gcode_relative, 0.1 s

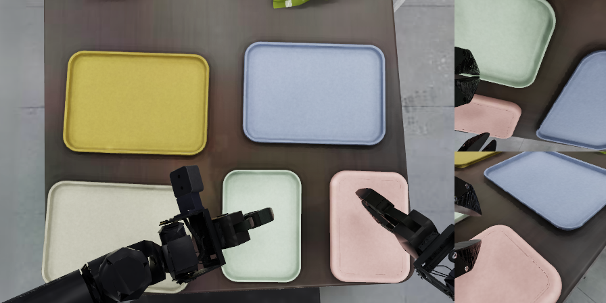R 293 -289 -85, 49 42 -76, -57 -51 -65, 32. L 270 -96 -78, 18 -64 -75, 19 -72 67, 3. Camera 300 -8 851, 10 -1 -99, -4 -100 1

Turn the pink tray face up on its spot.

T1 G91 G1 X-8.2 Y-21.9 Z-4.1 A-2.6 B-5.9 C3.3 S33.8
T2 G91 G1 X-8.4 Y-23.9 Z-5.3 A0.0 B0.0 C0.0 S3.2
